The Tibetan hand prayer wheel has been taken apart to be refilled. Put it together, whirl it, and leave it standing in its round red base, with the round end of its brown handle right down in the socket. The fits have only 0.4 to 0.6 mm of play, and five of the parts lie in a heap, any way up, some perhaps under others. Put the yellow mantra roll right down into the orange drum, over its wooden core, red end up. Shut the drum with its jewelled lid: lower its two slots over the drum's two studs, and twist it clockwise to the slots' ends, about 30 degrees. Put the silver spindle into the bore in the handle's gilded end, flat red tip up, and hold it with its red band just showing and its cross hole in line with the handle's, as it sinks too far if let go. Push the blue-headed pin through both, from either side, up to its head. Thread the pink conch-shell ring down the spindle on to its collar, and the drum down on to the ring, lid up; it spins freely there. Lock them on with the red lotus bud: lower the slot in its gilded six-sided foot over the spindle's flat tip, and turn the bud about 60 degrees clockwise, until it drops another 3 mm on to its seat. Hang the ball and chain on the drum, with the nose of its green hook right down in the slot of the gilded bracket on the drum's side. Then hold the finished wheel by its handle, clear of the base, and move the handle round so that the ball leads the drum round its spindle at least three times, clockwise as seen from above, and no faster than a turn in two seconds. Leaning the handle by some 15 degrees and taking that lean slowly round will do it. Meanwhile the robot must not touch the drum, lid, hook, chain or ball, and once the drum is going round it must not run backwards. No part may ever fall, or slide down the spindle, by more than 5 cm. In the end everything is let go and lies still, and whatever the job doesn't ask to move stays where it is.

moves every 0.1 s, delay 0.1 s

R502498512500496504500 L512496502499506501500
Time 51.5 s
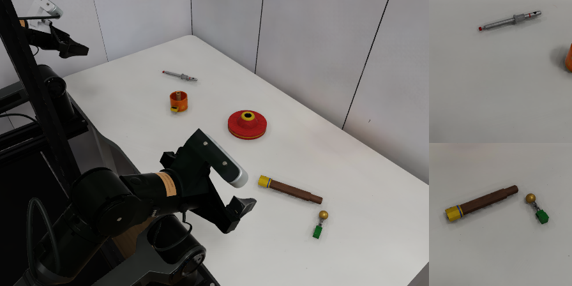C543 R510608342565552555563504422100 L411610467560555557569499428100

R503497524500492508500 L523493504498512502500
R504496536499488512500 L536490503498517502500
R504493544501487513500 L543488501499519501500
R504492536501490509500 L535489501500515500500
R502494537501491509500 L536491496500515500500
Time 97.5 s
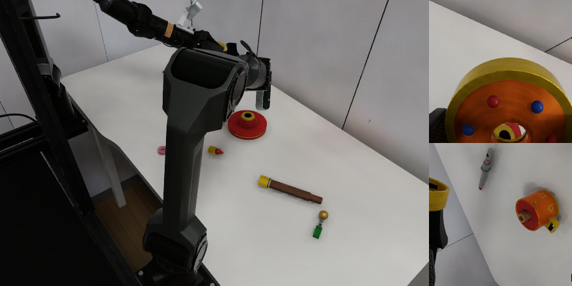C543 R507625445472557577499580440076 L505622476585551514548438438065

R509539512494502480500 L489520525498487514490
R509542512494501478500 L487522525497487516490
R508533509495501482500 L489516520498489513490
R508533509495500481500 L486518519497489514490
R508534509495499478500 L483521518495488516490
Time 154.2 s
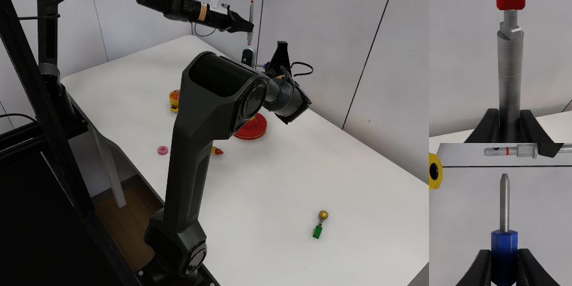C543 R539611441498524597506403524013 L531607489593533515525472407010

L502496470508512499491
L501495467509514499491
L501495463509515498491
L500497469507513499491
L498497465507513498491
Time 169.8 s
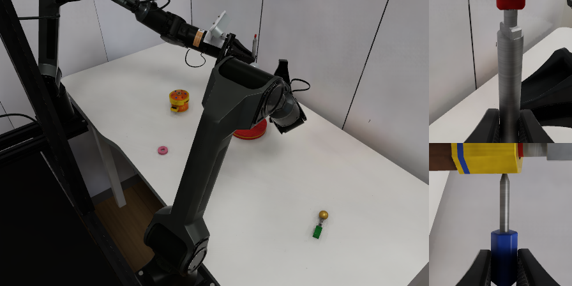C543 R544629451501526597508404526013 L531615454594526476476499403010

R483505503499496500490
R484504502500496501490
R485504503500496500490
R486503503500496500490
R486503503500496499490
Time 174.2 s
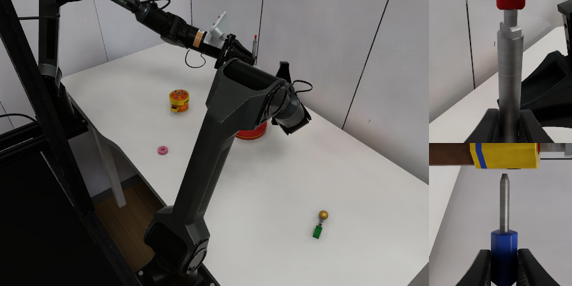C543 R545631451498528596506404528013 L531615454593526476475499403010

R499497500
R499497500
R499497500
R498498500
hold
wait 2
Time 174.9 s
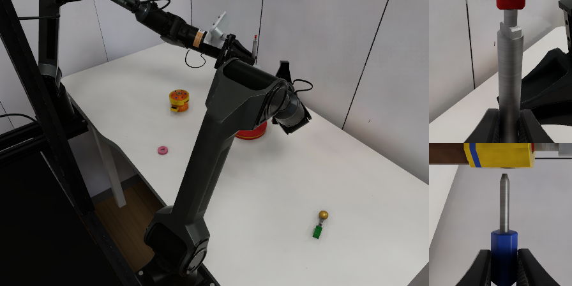C543 R545630451498528596506404528013 L531615454593526476475499403010

hold
hold
R499500499
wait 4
R498500500
R497500501
R497500501
R496500501
R494501502
R493500502
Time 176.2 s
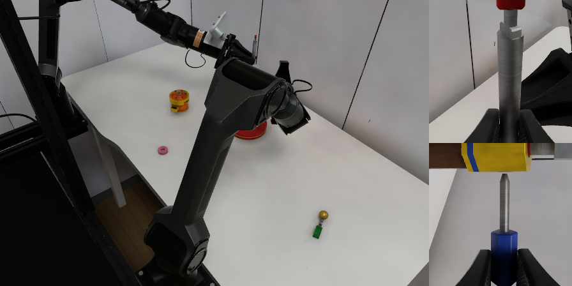C543 R544630450498527596507404527013 L531615454593526476475499403010

R493500503
R494500503
R494501502
R493501502
R494501502
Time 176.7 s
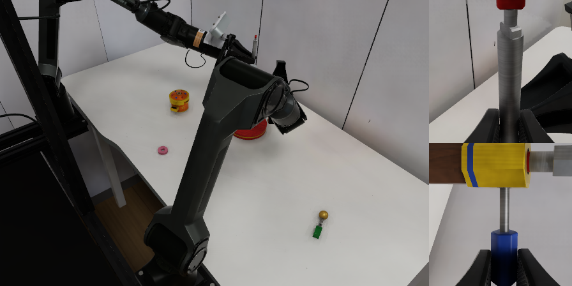C543 R542630451498527596507404527013 L531615454593526476475499403010

R494500503
R493500503
R492500503
R491500503
R491500504
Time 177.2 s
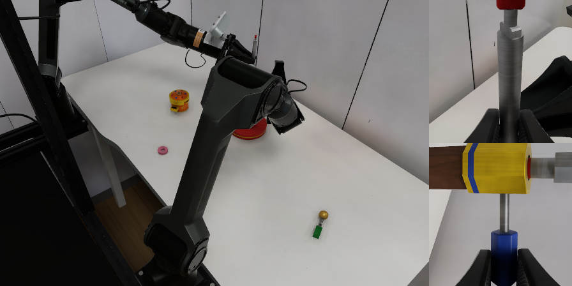C543 R542630451499527596507404527013 L531615454593526476475499403010

R491500504
R491500503
R493500503
R493500503
R494500502
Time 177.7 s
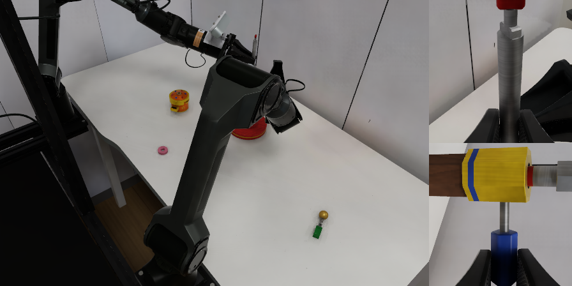C543 R540630451499527596507404527013 L531614454594526476475499403010

R496500501
hold
R503501499
R503500499
R503501499
R503501499
R503501499
R502500499
hold
R499500500
R497500500500500501490
R496500500
R496500500
R495500501
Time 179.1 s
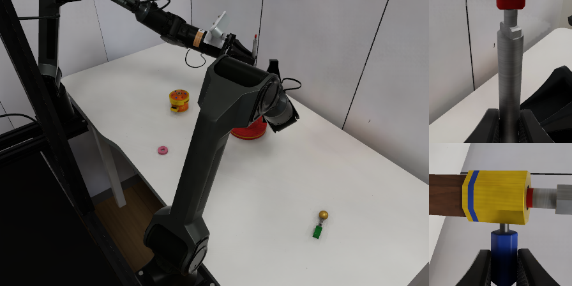C543 R538630452498527596506404528013 L531614453594526476475499403010

R494500502
R492500502
R491501502
R492500502
R491500502
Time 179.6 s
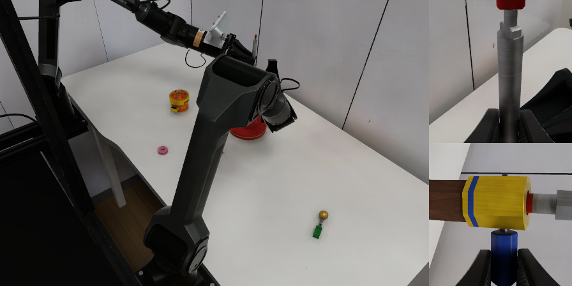C543 R537630452498527596507404527013 L531614453594526476475499403010

R492500502
R493500502
R494500502
R494500502
R494500502
R494500501
R494500501
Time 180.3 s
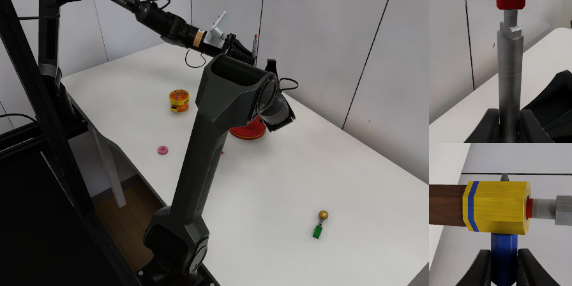C543 R537630452499528596507404528013 L531614453594526476475499403010

R495500501
R495500501
R495500501
R495500501
R495500501
R496500501
R496500501
R496500501
R496500501
R496500501
R497500501
R497500501
R497500501
R497500501
R497500501
R498500501
R498500501
R498500501
R498500501
R498500501
R498500500
R498499500
R498499500501500501520
R498500500501500501520
R500500500500500500514
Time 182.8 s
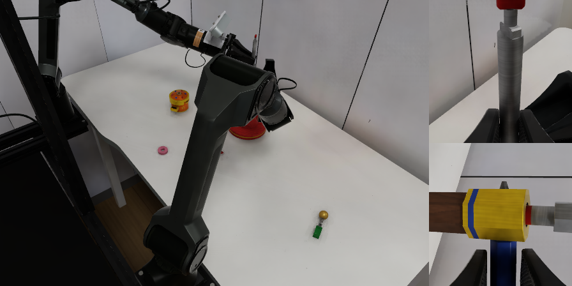C543 R535629453498527596507404527024 L531614454594526476475499403010

R507503498
R507504498
R507503498
R506503498 L500500500500500500520
R506503498 L500500500500500500520
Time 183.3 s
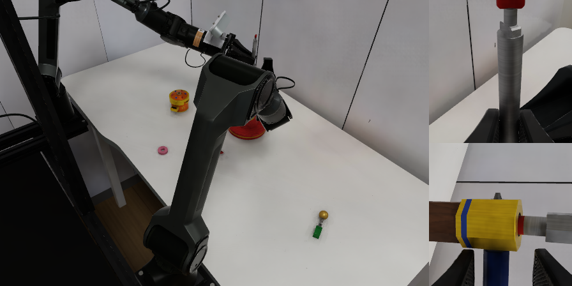C543 R534629453497526597507404526032 L531614454594526476475499403012

R506502498 L500500500500500500515
R508502498
R508502498
R507502498
R507501499
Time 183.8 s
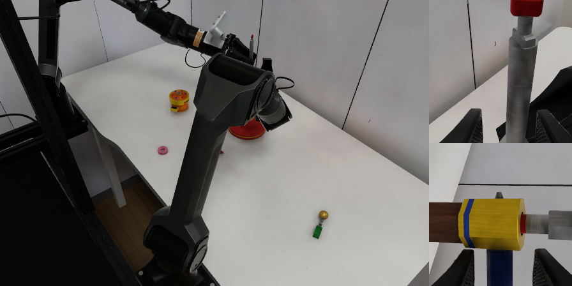C543 R534629453496527596507404527032 L531615454594526476475499403028

R507501499
R506500499
R505500499
R504500500
R503500500
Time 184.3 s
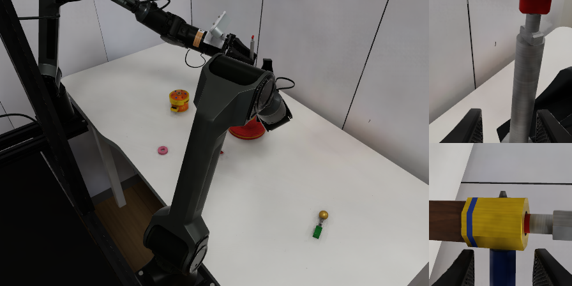C543 R534630453497527596507404527032 L531615454594526476475499403028

hold
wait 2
R500496491 L491495503
R500493481500500501500 L481491506
R491494477499500505522 L469486507
R480495478499499509522 L462483509
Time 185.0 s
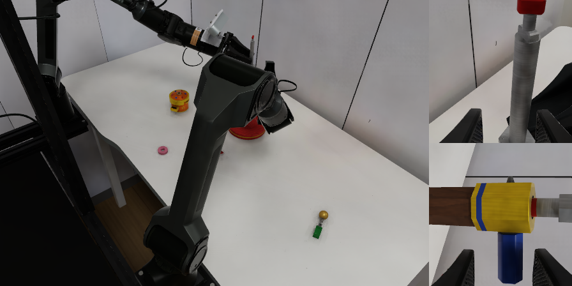C543 R536630449498529596508405529037 L528613455594526477476500403028

R480495487500498507511 L472487505
R472500492499498511500 L471489504
R464505495497498516500 L466489504
R469503497498498514500 L472492501
R467505496497499516500 L484495500
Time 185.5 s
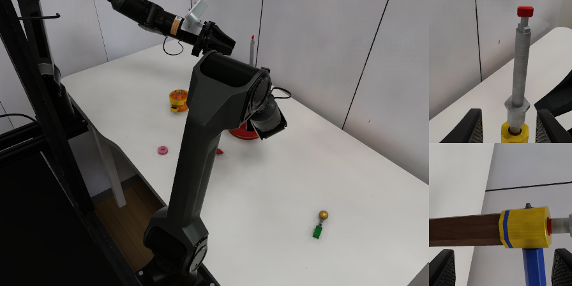C543 R528632444494533594522408533053 L515607459594525477476500403028

R465508494496500518500 L493499498
R458512491494501521500 L496502497
R456514489493502523500 L497501497
R470508492495502516500 L497501497
R471508491494502515500 L498500497
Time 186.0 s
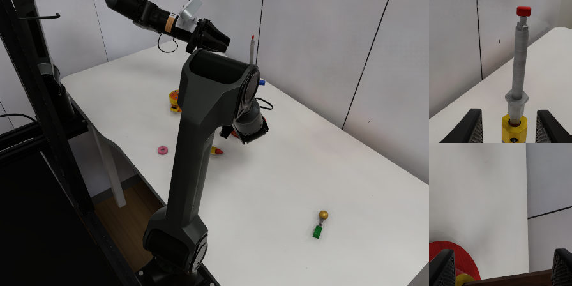C543 R514638441486538591545420540053 L513606459594525477476500403028

R468509488493502517500 L498500498
R474507490495501513500
R471509488494502515500
R468511487492503516500
R474508490494502513500
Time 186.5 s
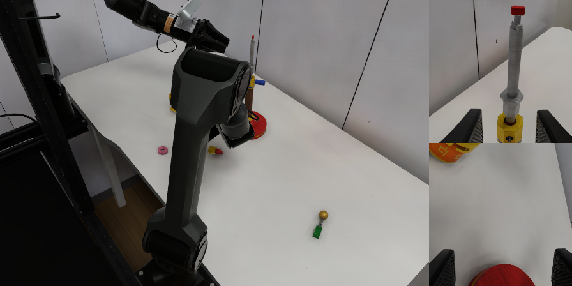C543 R503643438481543588560434545053 L512606458594525476475499403028

R472510490493502514500
R469512489491502516500
R462517486489503519500
R459520485487504520500
R460522483486504520500
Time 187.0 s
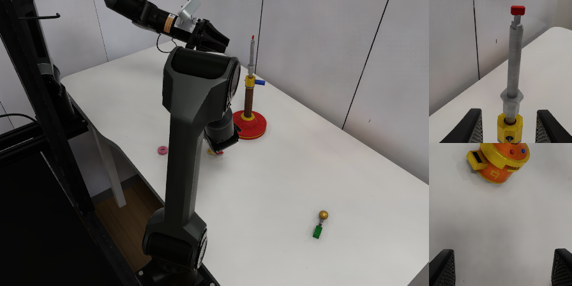C543 R491648434474549583574455550053 L512606458594525476475499403028

R462523482485504519500
R474518486489503514500
R477516486490503511500
R479514486491503510500
R478514486491503510500
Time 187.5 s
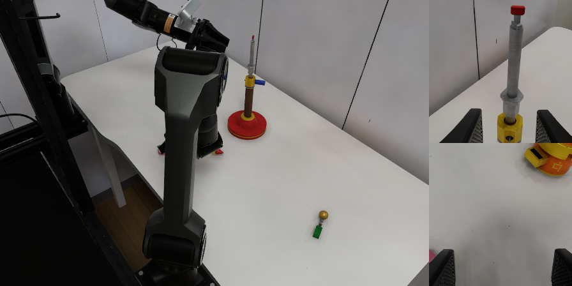C543 R479655429467555577584479550053 L512606458594525476475499403028

R482512488492503508500
R485510489493502507500
R488509489494501505500
R489509489494501505500
R490508490495501504500
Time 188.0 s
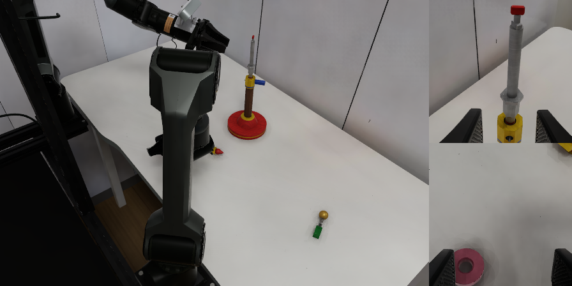C543 R473658425464558573587492548053 L512606458594525476475499403028

R490508490495501504500
R490508491495501503500
R490507491495501503500
R493506492496500502500
R496505493
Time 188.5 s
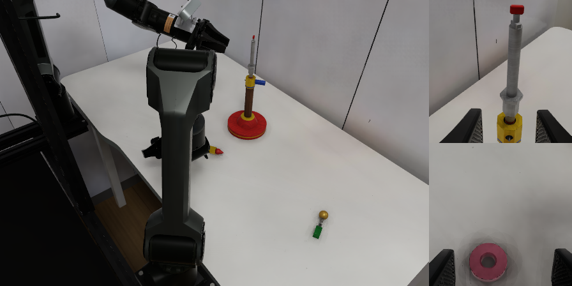C543 R470660424463560571588498547053 L512606458594525476475499403028

R497504494
R497503495
R497503495
R497503495
R497503495
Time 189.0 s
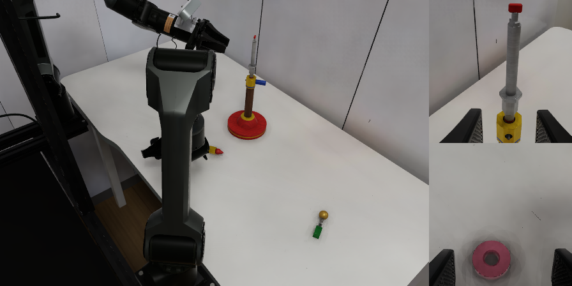C543 R470660423463560571589500546053 L512606458594525476475499403028

R497502497
R498501498
hold
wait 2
R497505504501500500495
R494511508501499500495
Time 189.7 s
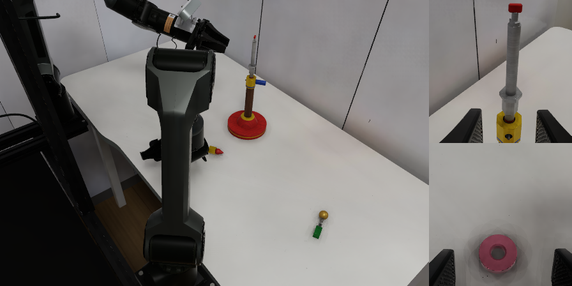C543 R469661422463561570588500547052 L512606458594525476475499403028

R493514512
R494510516504500500500
R496505517505500501500
R497502516505500501500
R498501515504501501500
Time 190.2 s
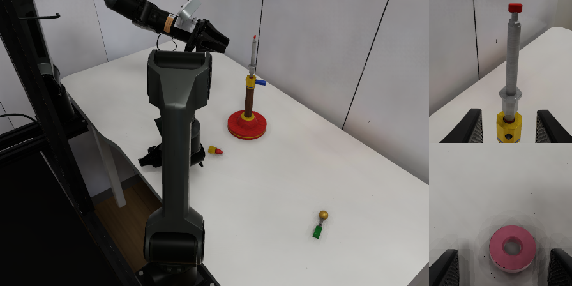C543 R467669423462563567587501549049 L512606458594525476475499403028

R498500514504501500500
R498500513504501500500
R498500513504500500500
R498500513504500500500
R499498512504500500500
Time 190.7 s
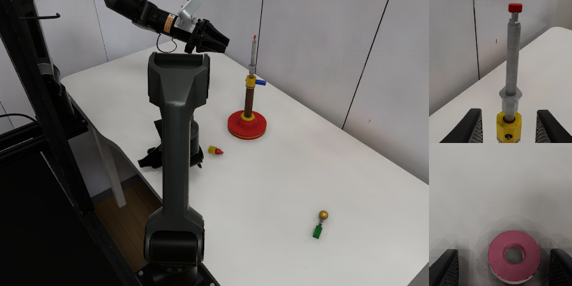C543 R465671425462563568587501548049 L512606458594525476475499403028

R500498509503501500500
R501498507
R501498507
R501498506
R501498506
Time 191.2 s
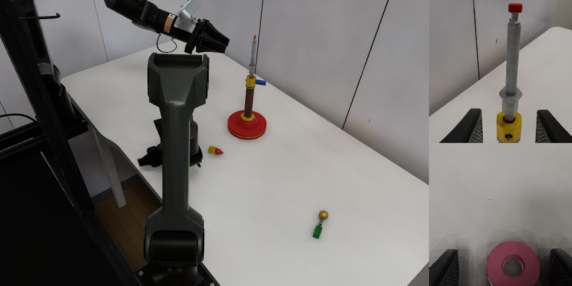C543 R465671426461561569588501548049 L512606458594525476475499403028

R501498505
R501499504
R501499502
hold
hold
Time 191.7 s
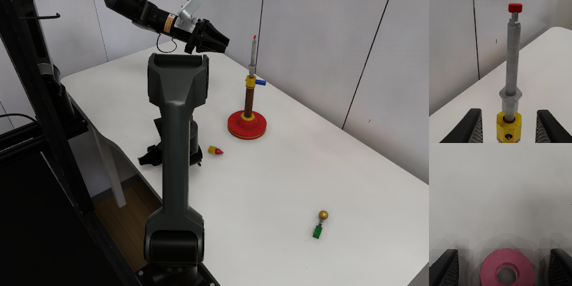C543 R465671428462561570588500548049 L512606458594525476475499403028

hold
R500499501501500500495
R500499501501500500495
R500499501500500500490
R500499500500500500490
R500499500500500501490
R500499500500500501490
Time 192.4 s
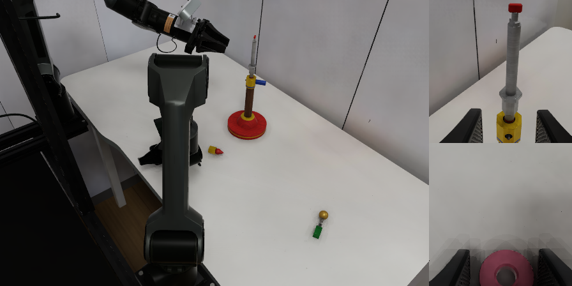C543 R465671428462561570588500548035 L512606458594525476475499403028

R500499500500500500490
R500499500500500500490
R500500500500500500490
R500500500500500500495
R500500500500500500495
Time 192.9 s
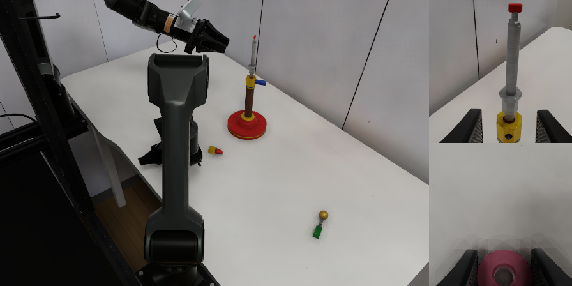C543 R465671428462561570588500548028 L512606458594525476475499403028

R500500500500500500495
R500500500500500500505
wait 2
R500491500 L499489509500499498531
R500483499 L497477518500498497531
R506476504500502498500 L494468524499498495518
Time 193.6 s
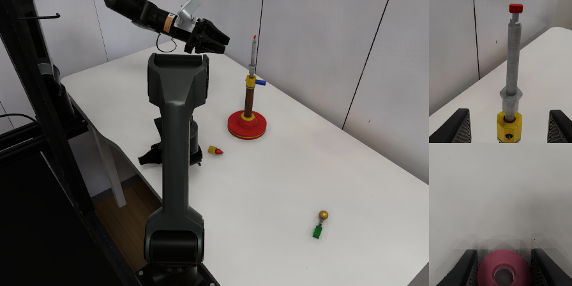C543 R465670428462560570588500547028 L512605460594525476476499403049

R513475507500503497500 L493463527500498495500
R522478513501506495500 L496473517500499496500
R529478519502508493500 L499485508
R529481519502509493500 L501494502
R531481520502510493500 L501496500
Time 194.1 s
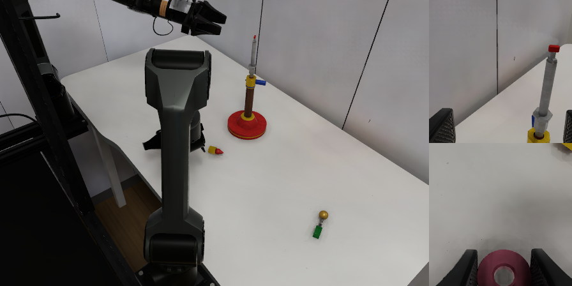C543 R471661433469560574591495542028 L510596468595521479479500402059

R533479519502510493500 L501496500
R536477520502511493500 L501496501
R537475518501511494500 L501496501
R537474516501512495500 L501497500
R537473515501512495500
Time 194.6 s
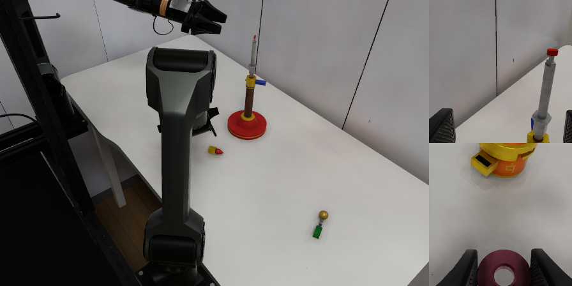C543 R485652441485560579595486528028 L510595467596520479478500402059

R536471513501512495500
R536470511501512496500
R535469509500511497500
R534467506500511498500
R533466504500511499500
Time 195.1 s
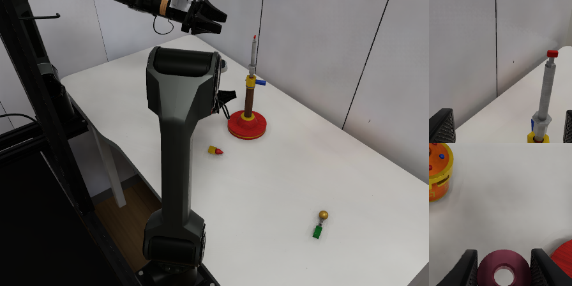C543 R499641447501559581597481512028 L510595467596520479478500402059

R532465503500511499500
R531464501500510500500
R529463499500510501500
R528462497500509501500
R525461495500509503500
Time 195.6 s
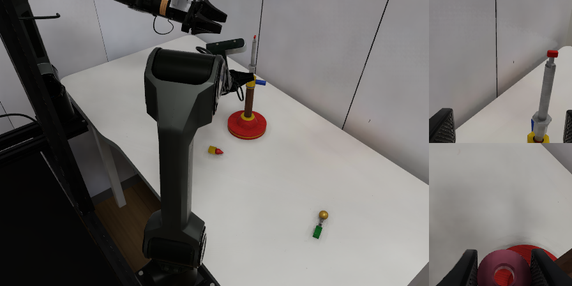C543 R511627448513558580598480498028 L510595467596520479478500402059

R524460493501508504500
R521460492501507504500
R519459492500506505500
R516457492500505505500
R513461492500504505500
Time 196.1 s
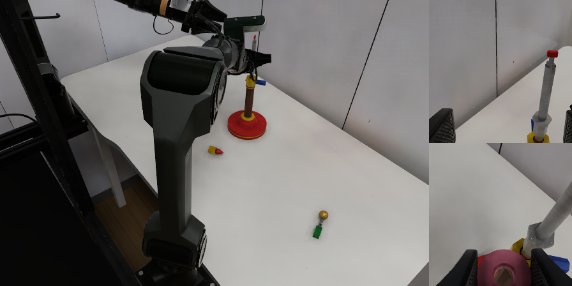C543 R521612447520558579598485487028 L510595467596520479478500402059

R510465493500502505500
R507470495500501506500
R505473496500500505500
R502478497500500504500
R501481498500499503500
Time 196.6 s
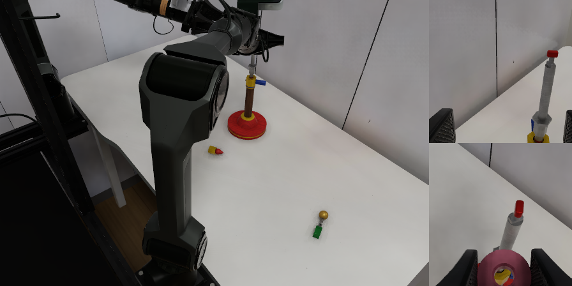C543 R526599446519558579598492483028 L510595467596520479478500402059

R500484499500499503500
R500486500500499503500
R500488500500499503500
R499493500
R498498503
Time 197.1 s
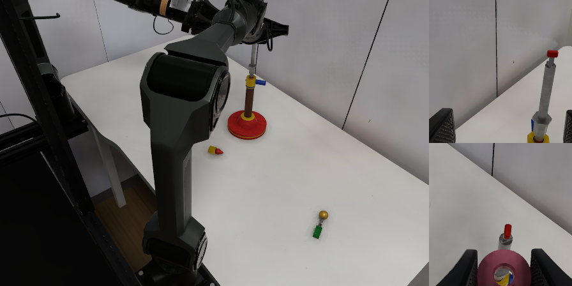C543 R527593446517558580598496483028 L510595467596520479478500402059

R498501506
R498502507
R499502505
R498502502
R497502501
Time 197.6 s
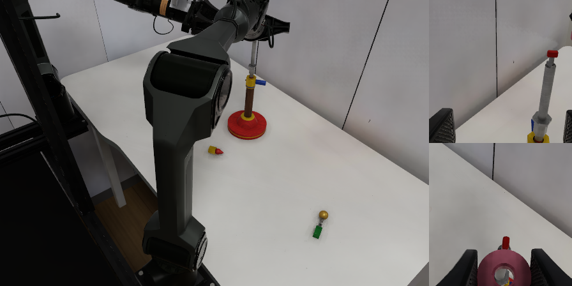C543 R527592448516558580598497483028 L510595467596520479478500402059

R497502500
R497502500
R497502500
R497502501
R498501501
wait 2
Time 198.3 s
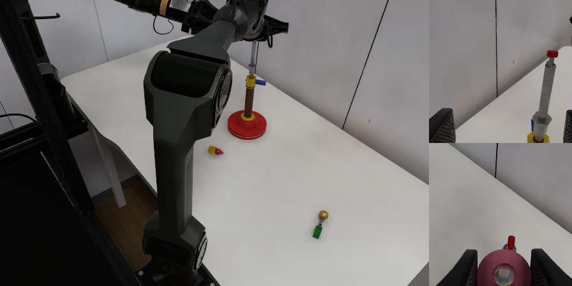C543 R526593448515559580599497483028 L510595467596520479478500402059

hold
R502500504
R504499507
R505499511
R506499511
R505500509500500501500
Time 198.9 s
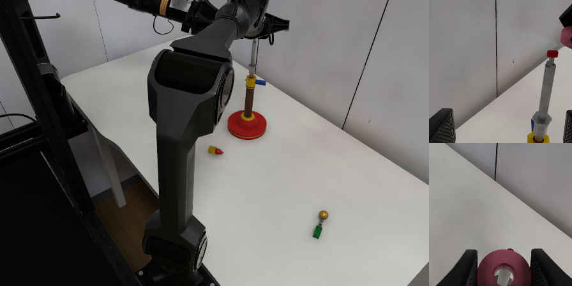C543 R527592450515559580599497484028 L510595467596520479478500402059

R505501507
R505502507
R505502505
R504504503
R503506501
